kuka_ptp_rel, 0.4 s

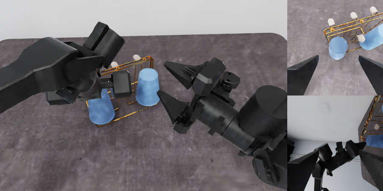R joints 40 66 33 41 -10 91, 278 -38 305, 64 76 13, 9 9 -99, 86. L joints -37 93 84 -56 -23 -39, 346 134 199, 55 8 -83, 13 -99 -1, 86. Camera -35 15 623, 65 -2 -76, -3 -100 0

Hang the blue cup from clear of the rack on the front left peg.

END
